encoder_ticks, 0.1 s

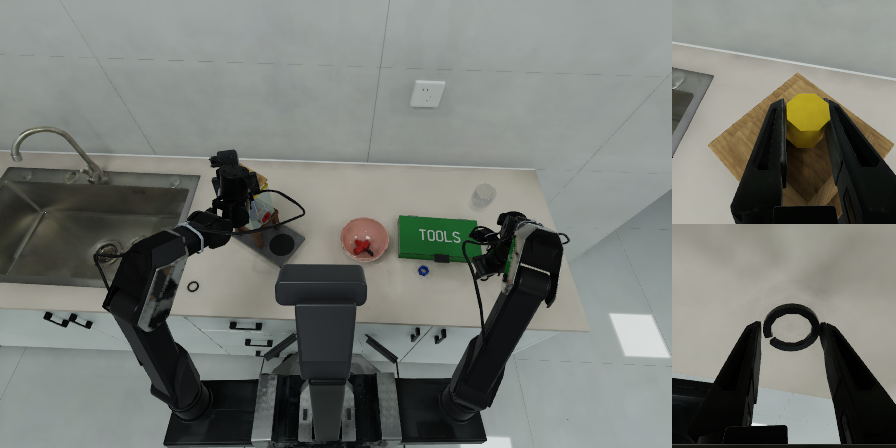R joints -23 111 -73 42 3 -36, 301 -449 62, 0 0 -100, 25 -97 0, 32. L joints -26 98 -74 -11 35 -10, 475 229 301, 92 19 -35, 20 -98 0, 22. Camera -95 -14 981, 52 -1 -85, 0 -100 1
1789,3307,1218,2531,2080,1634,32,1751,3167,1201,1928,2451,1931,22

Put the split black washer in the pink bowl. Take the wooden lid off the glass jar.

1787,3310,1212,2537,2083,1632,0,1753,3160,1167,1955,2449,1932,0
